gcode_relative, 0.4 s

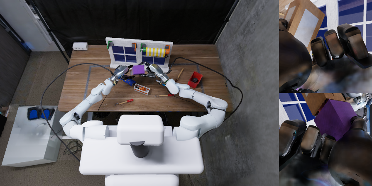R 540 14 283, 9 94 -32, -90 -6 -43, 58, tips -29 -128 246, -28 -202 247, -5 -142 145, 20 -138 143, 37 -147 131. L 588 71 177, 27 -67 -69, 92 -2 38, 50, tips -46 138 233, -48 201 231, -20 155 132, 0 156 130, 15 166 116. Camera -180 -10 1308, 46 2 -89, 2 -100 -2

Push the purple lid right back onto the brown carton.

T1 G91 G1 X2.5 Y1.7 Z-5.8 A0.0 B0.0 C0.0 S36.4
T2 G91 G1 X0.1 Y0.6 Z-0.2 A0.0 B0.0 C0.0 S29.7
